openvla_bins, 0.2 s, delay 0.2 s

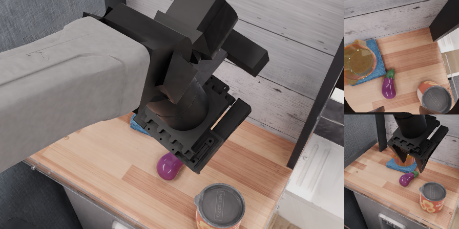R 13 51 571, 29 29 91, 71 57 -41, 59. Camera 600, 0 -58 -81

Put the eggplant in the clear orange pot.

126 130 135 128 126 125 197
